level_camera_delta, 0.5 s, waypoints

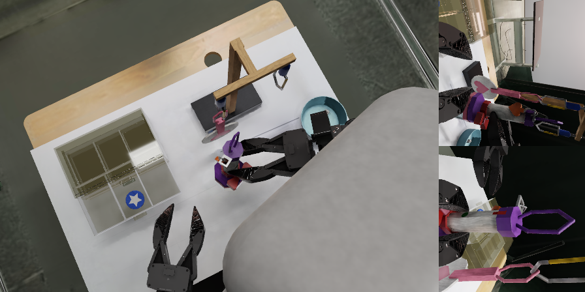R 27 817 110, -95 30 -13, -7 20 98, 30. L -75 828 15, 13 21 97, 99 -12 -11, 42. Camera 1023, 0 98 18, 100 0 0

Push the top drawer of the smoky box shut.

R500500500500500500470 L467536481484477502474
